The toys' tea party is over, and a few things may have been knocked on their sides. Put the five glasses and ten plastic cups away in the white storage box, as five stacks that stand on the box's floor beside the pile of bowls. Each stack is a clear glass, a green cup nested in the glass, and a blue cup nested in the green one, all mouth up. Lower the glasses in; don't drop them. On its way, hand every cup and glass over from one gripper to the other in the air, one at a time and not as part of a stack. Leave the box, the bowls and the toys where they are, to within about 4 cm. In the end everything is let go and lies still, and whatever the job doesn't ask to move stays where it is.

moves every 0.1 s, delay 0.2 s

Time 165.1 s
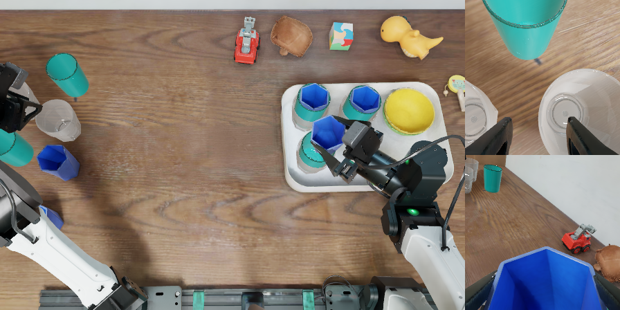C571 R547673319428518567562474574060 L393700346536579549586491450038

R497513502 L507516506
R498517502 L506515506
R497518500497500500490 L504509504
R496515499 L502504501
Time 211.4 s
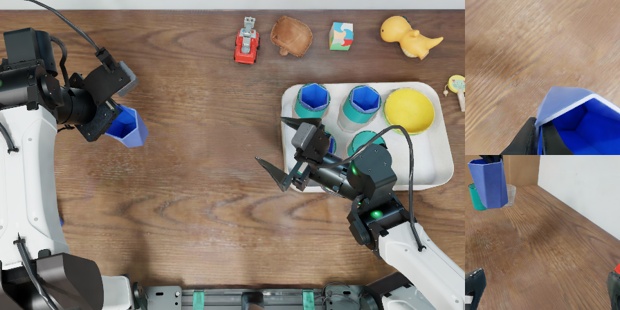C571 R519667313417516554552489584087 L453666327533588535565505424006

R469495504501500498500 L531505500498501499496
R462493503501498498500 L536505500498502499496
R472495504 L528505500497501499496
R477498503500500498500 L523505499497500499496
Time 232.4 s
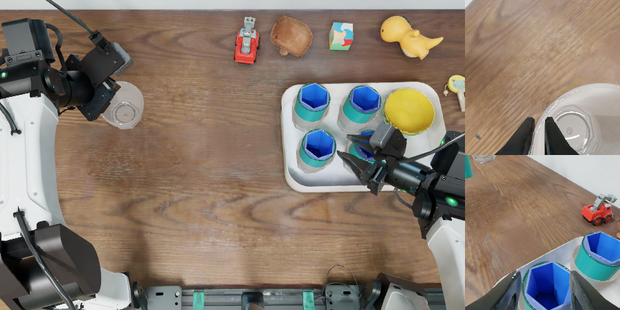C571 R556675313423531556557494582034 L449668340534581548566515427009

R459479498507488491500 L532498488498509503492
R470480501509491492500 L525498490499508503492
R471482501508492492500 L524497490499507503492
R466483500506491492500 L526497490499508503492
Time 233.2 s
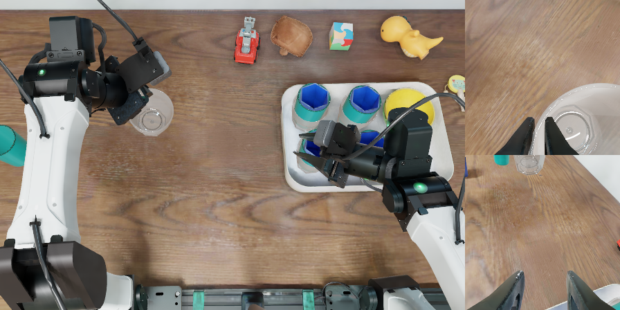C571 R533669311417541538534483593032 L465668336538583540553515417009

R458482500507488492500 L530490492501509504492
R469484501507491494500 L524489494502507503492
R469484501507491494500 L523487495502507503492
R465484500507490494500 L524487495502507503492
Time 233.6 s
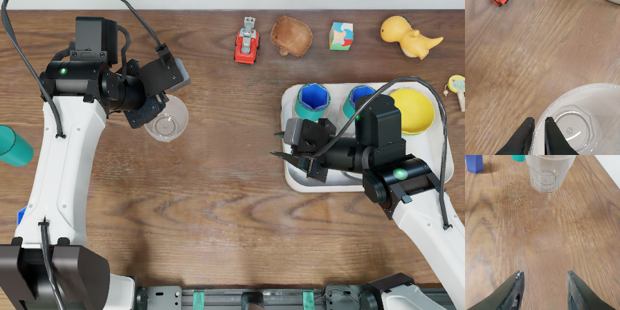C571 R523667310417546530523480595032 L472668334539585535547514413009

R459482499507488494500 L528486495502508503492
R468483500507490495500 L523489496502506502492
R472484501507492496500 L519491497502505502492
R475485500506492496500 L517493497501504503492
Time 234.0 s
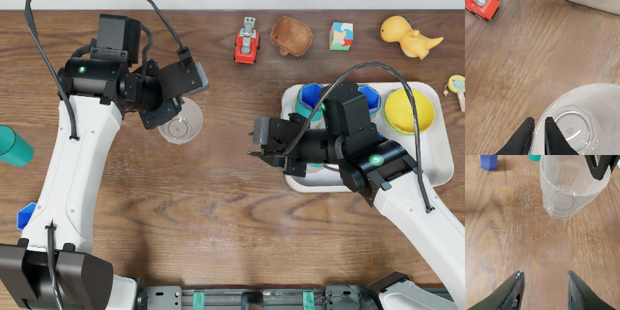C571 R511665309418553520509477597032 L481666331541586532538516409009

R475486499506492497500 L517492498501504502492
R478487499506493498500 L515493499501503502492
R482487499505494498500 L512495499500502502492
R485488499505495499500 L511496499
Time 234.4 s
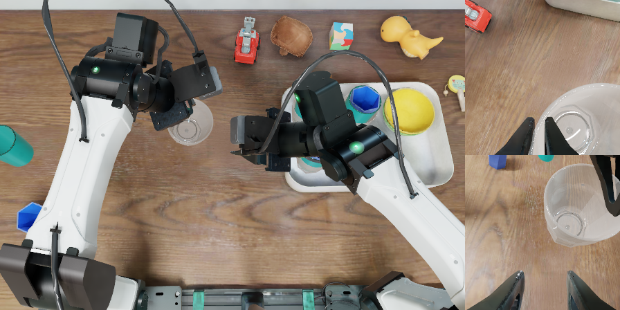C571 R503663309419557515501475597032 L486665330541586531533517407009

R486487500505495500500 L510497500499502501492
R486488499504495500500 L509497501
R486488498504495500500 L509499501499502501492
R486489498504495500500 L511500501
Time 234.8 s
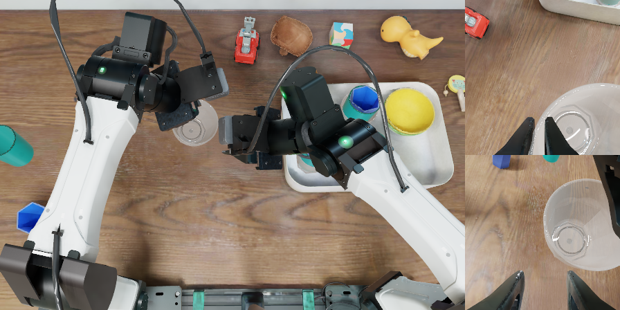C571 R500663309420559513497474596032 L488664329541586530531518407009

R489489498504496500500 L510501501
R491489499504496501500 L507501502
R493490499504497501500 L505501502
R494490498504497501500 L504501503
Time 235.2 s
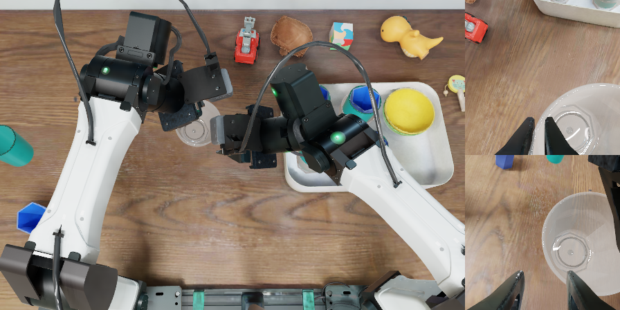C571 R497662309421560511494473596032 L490663329542586530529519406009

R494490498503497501500 L504502502
R494490498503497501500 L504502503
R496492499503498502500 L503502502
R497496499 L502501501
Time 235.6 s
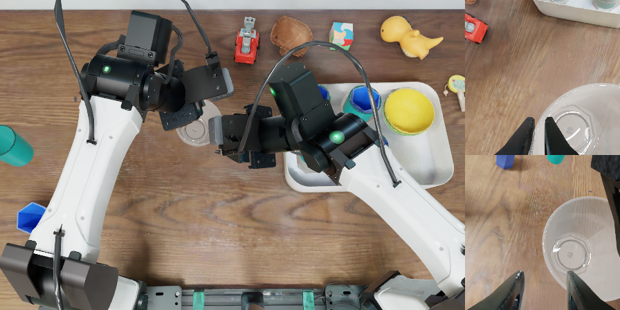C571 R496661309421560511493472596032 L490663329541586530529518406009

R499498499
R499498499
R499498499
R499498499
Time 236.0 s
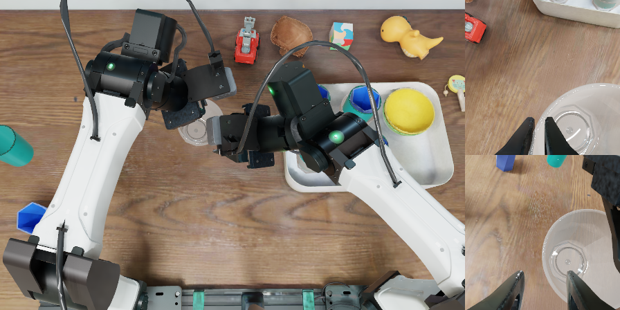C571 R496660309420559511492471595032 L491663329541587529529518406009

hold
hold
hold
R498503502501494499500
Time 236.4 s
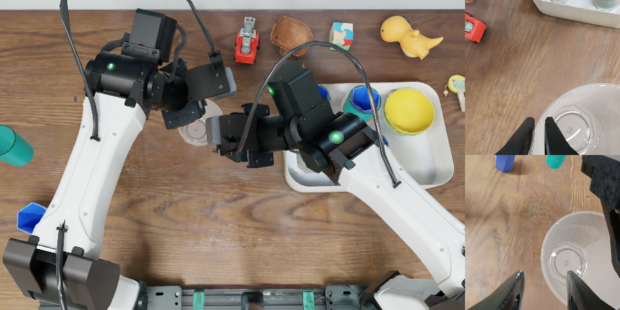C571 R495660309420559512492470595032 L491663329541587529529518406009

R496506504502488499500
R491509504503485499500
R488511502503485499500
R488510502503490500500
R488508502502494500500
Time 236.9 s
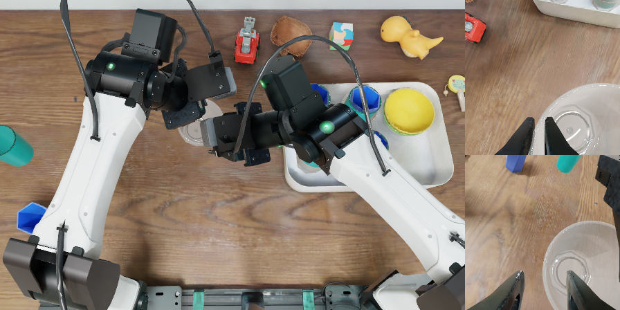C571 R493662309420560503481469593032 L491663329541587529529518406009

R487509502501497500500
R485510501
R489508501
R495507502
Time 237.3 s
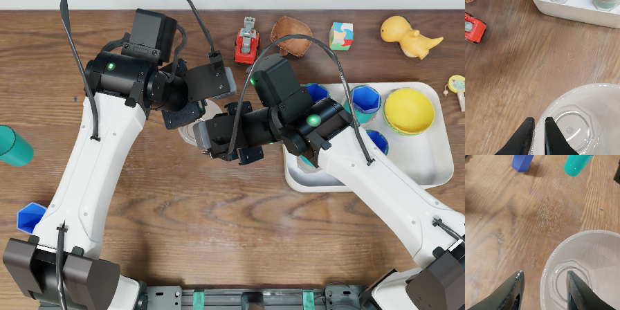C571 R489665309420560500475467591032 L491663329541587529529518406009

R499505503
R499505504
R499505504
R500504503
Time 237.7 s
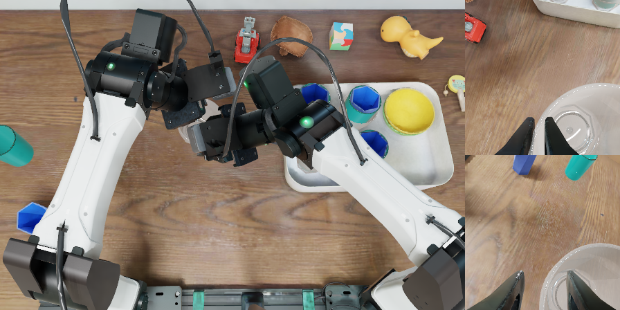C571 R488665309419559499474466590031 L491663329541587529529518406009

R500501503499501500469
R500500502500501500469
R501502501499501499489
R502502502499501500490
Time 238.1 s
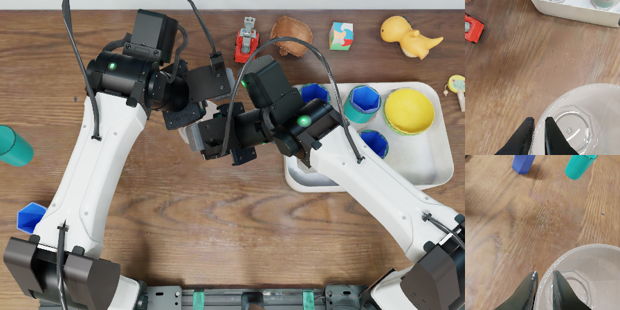C571 R487666309420559499474466590012 L491664329540587528528517406009

R502501502499501500490
R501502501
L499499501500499500518
L500499501500500500518
L499499501500500500514
R500496498 L498502500
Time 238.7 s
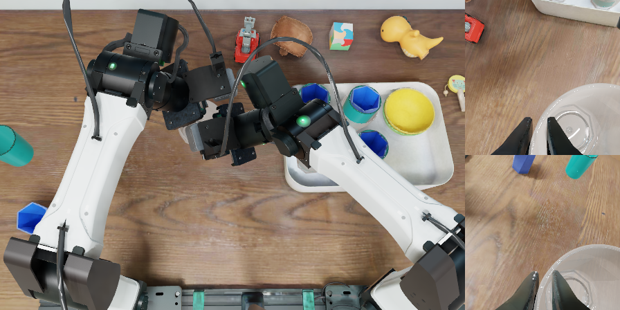C571 R487667309420560499474468591012 L491663329540587529528518406019

R500495497 L490491496499499501500
R500495497 L481479492499497501500
R501495498 L483481495
R516495500501504501490 L478489497501497500500
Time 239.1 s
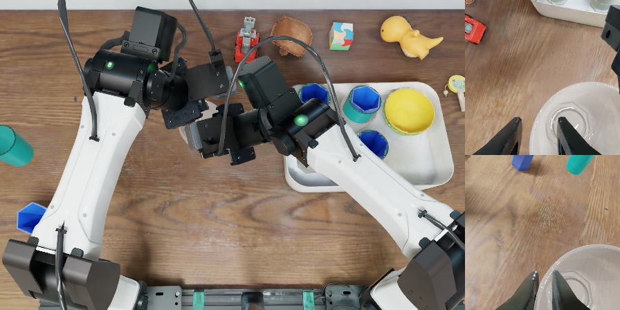C571 R487668310421561499475469592012 L490661328540587528530517406026

R530495502499509501490 L473498495500495500500
R542493505499514501490 L465499493499494500500
R532487507501512502490 L475500490499497501500
R532488506500513501490 L472505489499496500500
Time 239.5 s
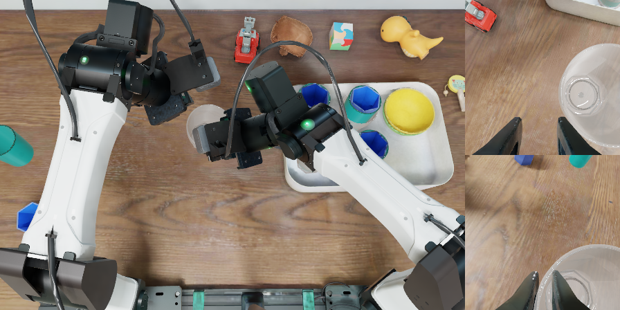C571 R490670309421562499476471593012 L484658329540587530535516408026

R536492506498514501490 L467511490498494500500
R544495507497517500490 L459514491497492500500
R547495507497518500490 L458513492498492500500
R546495505497518500490 L458514492498492500500
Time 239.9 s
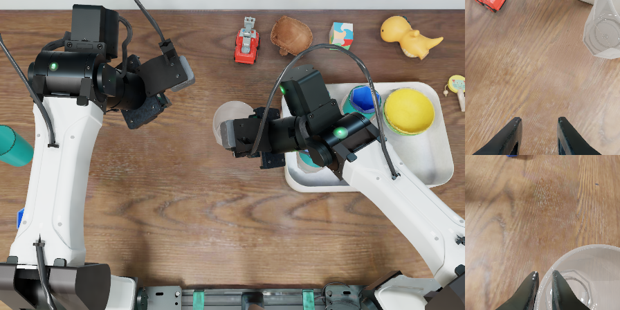C571 R503668310421561510491473596012 L472658328537587533545514412026

R546497504496518500490 L459513491499493500500
R546498504496518499490 L460513491499493500500
R546498504496518499490 L460513491498493500500
R546498505496517499490 L461513491498493500500
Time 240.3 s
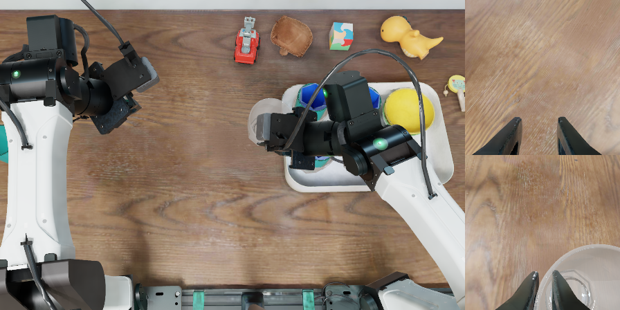C571 R518667312424562522509476597012 L457662328534587535557511418026

R546499505496517499490 L461514492498493499513
R546499504497517499490 L461517492497493499513
R544499503497517500490 L461519493496493499506
R545499503497517500490 L461523494495492498500
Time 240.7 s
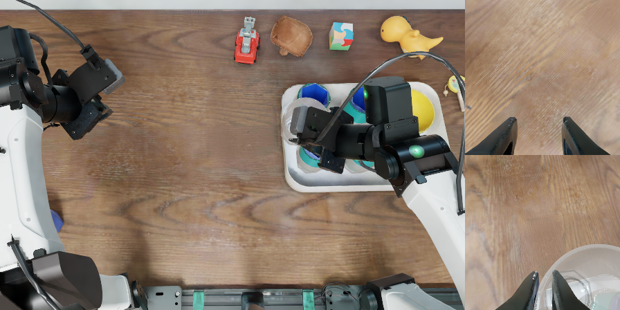C571 R533667314430564533526480595012 L443664327530587540566511426035

R545500503496517500490 L460524495495492498500
R544500502496516500490 L460523495495492498500
R544500502496515500490 L460522495495492498500
R544499502497515499490 L459520496496492498500
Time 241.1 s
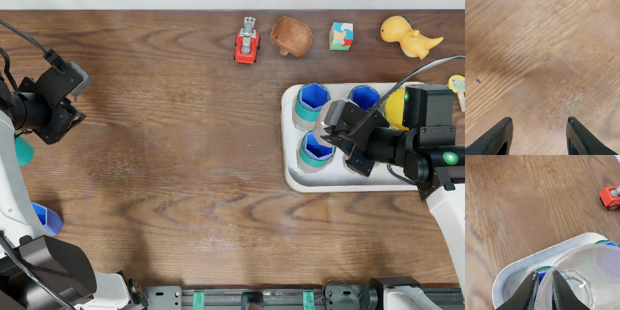C571 R548667315438566543544484589012 L429667326526587541575508435038

R542497502498514499490 L459516497497492499500
R542495503499514499490 L459513498498492500500
R544493504500514499490 L458513499498492500500
R544491506500514498490 L458514498498492500500
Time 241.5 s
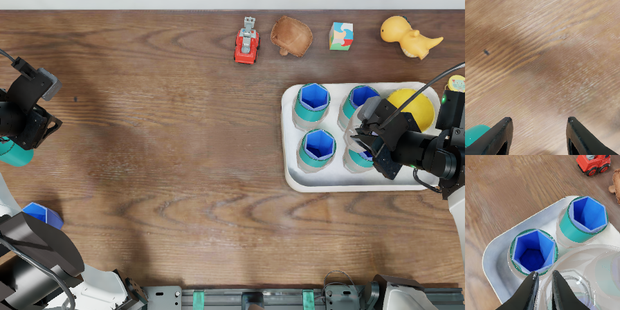C571 R563669315446569549560490580012 L416673325523589540583503445038

R544490507500514498490 L457515498497492499500
R545492508499514498490 L457515497497491499500
R546496507498514498490 L457516497497491499500
R543500506498514498490 L458517495496490499500
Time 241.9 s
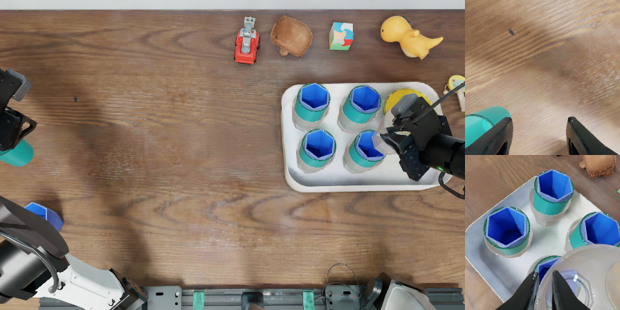C571 R577668316455570556572492568012 L401676326519589542589502454038

R541503505498513497490 L457517495496490498500
R538505505498512497490 L458517495495489498500
R531514506498509498490 L457518494495489498500
R523523506499506498490 L458519493495488498500
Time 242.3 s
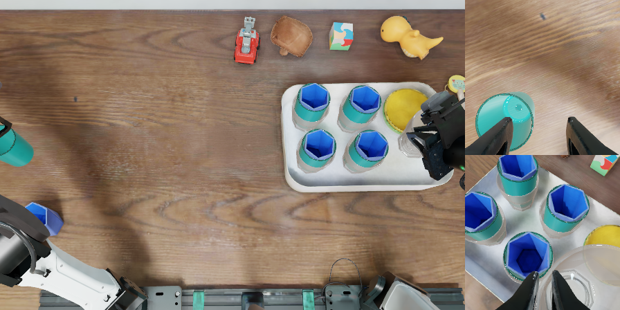C571 R589670316464573559582494557011 L387680326515589543593501464038

R516530503499505499490 L460518493495489498500
R509539497497503501490 L467521493494490498500
R506538497496503501490 L475521494495492498500
R504534497496502501490 L482521495495494498500
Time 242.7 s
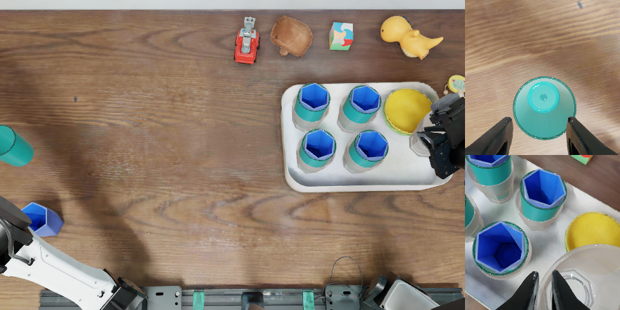C571 R596676319470572562585491552011 L373683326511589543597500476038

R503525498497502501490 L486517495496496498500
R503521498 L491516496496497499500
R503519498 L495516497497498499500
R503519498 L497516498497499500500
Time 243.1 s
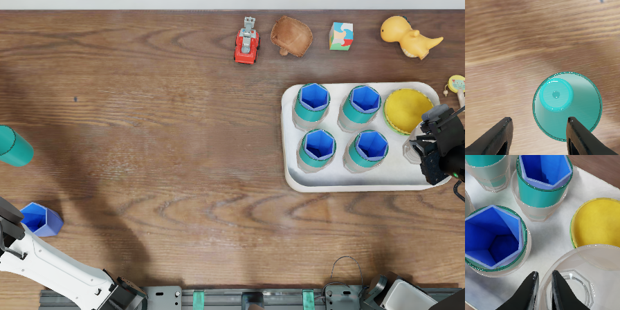C571 R596685318470573562585491551011 L368687326510590542598498481038

R502517498497501501490 L500519497496499499500
R503515498 L503521495495500497500
R503514499 L504522494495500497500
R503515499 L504522495495500497500
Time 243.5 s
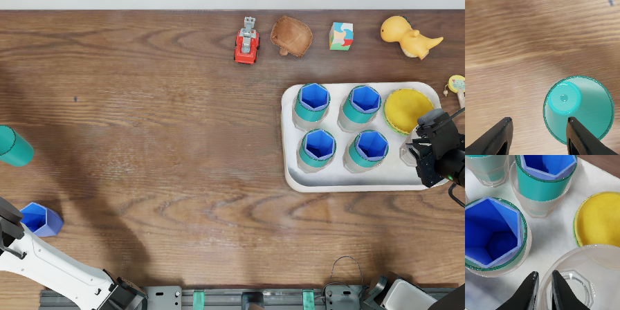C571 R596689318470573561585492551011 L366688327508590544598500482038

R503515498 L505523495495500497500
R502512498 L504520495495500497500
R502508498 L504519494495500497500
R503506498 L504518494495500497500
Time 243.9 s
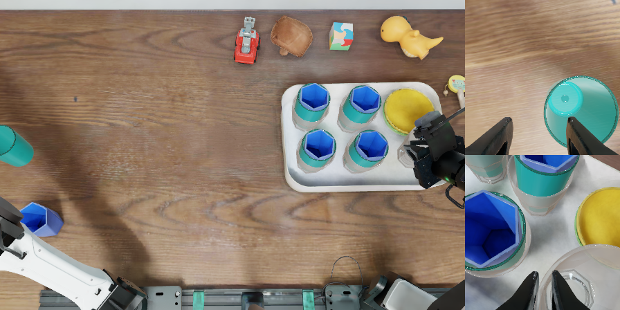C571 R596692318470573561585492551011 L366689327508590544598500483038

R503506499 L504517494495500497500
R503506499 L504517494495500497500
R503506499 L504518494495500497500
R502505498 L504516495495500497500
R502503499 L503511497497501498500
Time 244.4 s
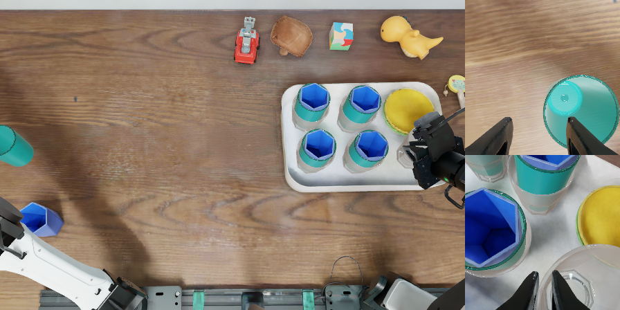C571 R596693318470574561585493551011 L366691327508590543599499483038

R502501499 L502504498
L502500499
L502499500
hold
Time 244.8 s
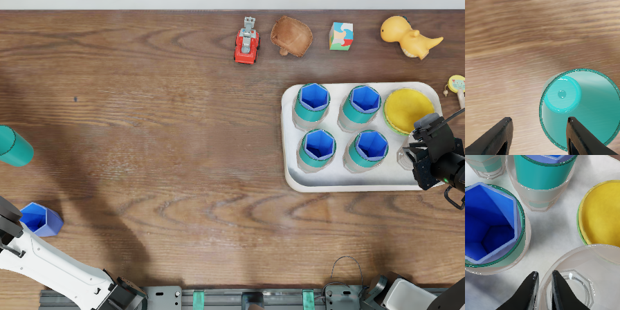C571 R597694318470574560586493551011 L367694326510591540599497483038

hold
R504501501 L502508501
R508502503499499498490 L503518502
R507501503 L503521504
R505497504 L503518506
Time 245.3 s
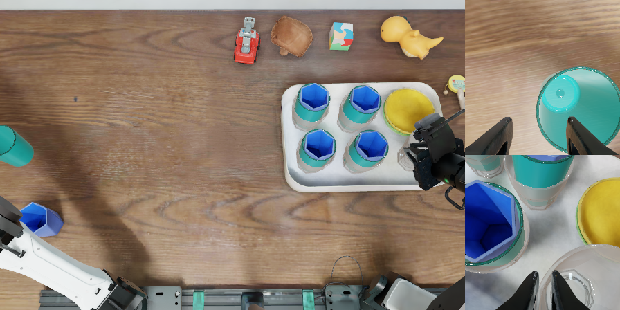C571 R597695317470575560586494550011 L367696325511591539598496483038

R504506505502499498490 L502514509
R504518505503499498490 L503514510
R501528502 L502509507
R497534496 L501506504
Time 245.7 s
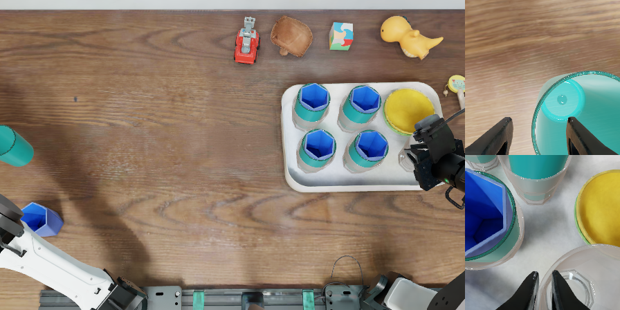C571 R599697319472575560586492551011 L368703327511591540598496482038

R497521497 L499503503
R498508499 L498502503
L498502503
R499498501 L498501503
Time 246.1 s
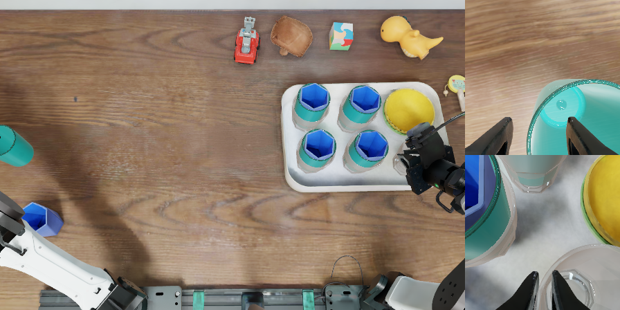C571 R599706318471575559586493551011 L369704328511591539598496481038

L499500502
hold
hold
hold
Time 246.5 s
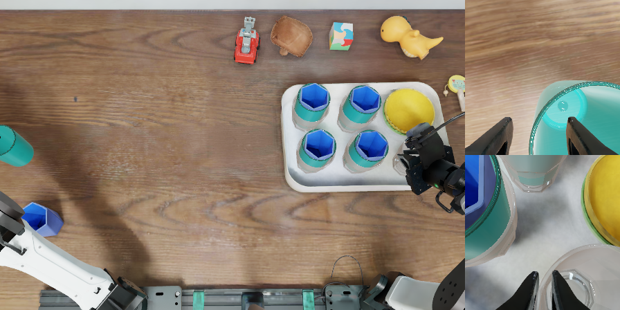C571 R599707318471575559586492551011 L368705328511591540598496482038

R499499500500500500514 L500500501500500501463
R499499500500500500514 L500500500500500501463
R499500500500500500511 L500500499500500500486
L502500499500500499495
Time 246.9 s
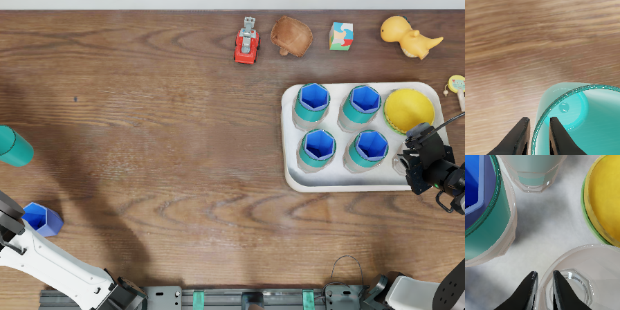C571 R599707318471575560586492551018 L368705328510591540598497482011

R502487494 L501500499500500499495
R505473488 L501500499500500499495
R508471491
R514455496505500497500 L501487498
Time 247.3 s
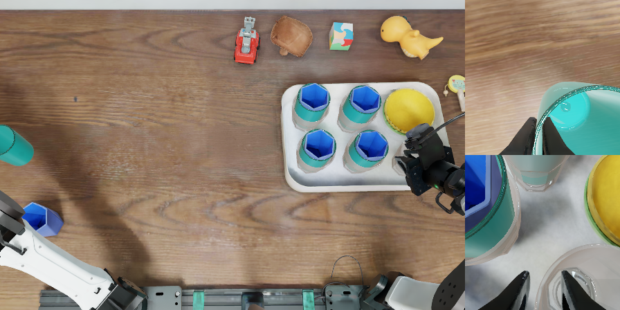C571 R598706316470576558586495551024 L368705328510591540598497482006

R512448491503500498500 L500474498
R511457495504500498500 L496459501502499502495
R509472502505499496500 L489448506505499506495
R504491502 L489447505505499506495
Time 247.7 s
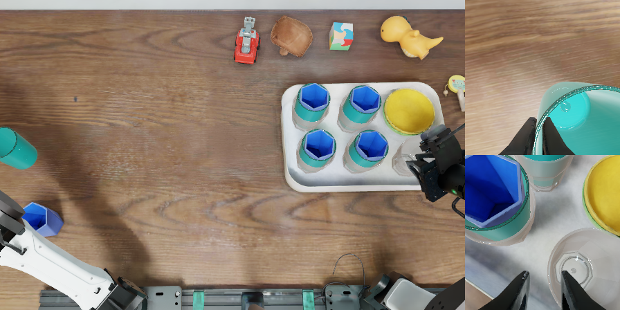C571 R600694311470576558586496551024 L370703327514592537598493483006

R503496500 L490456504505499506495
R504496501 L491461503505499506495
R504496501 L494465501505499505495
R504497501 L493464502505499505495
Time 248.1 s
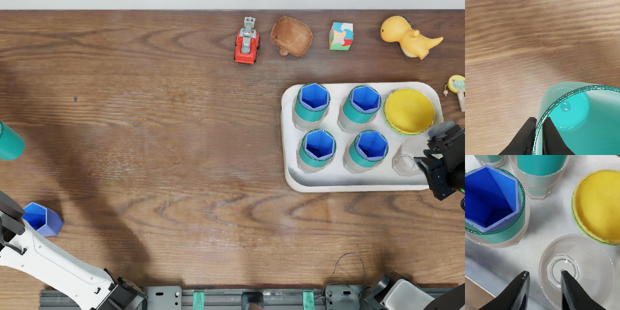C571 R601690312471575559585492552024 L369692328511591539598495483006

R502498501 L493465502505499506495
R501500500 L493467502505499506495
L494473501504499504495
L494474500504499504495
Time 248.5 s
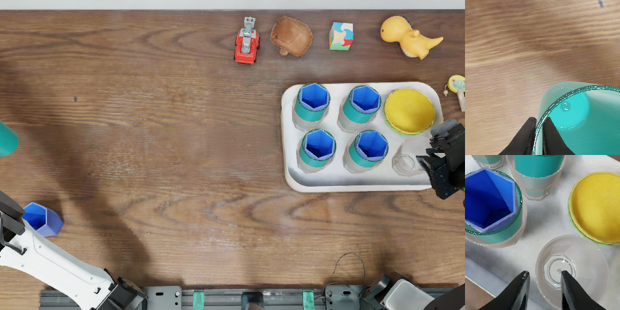C571 R602689312471575560585491552024 L369685328510591540598497483007

L493475501505499505495
L495480501504500504495
L496478501504500503495
L495478501504500504495
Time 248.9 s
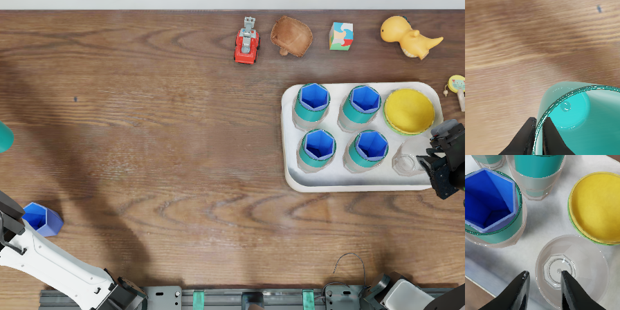C571 R602689312471575560585492551024 L369681328508591541598499483006

L494483502504500503495
L495489501503500502495
L495490501503500502495
L496491501503500502495
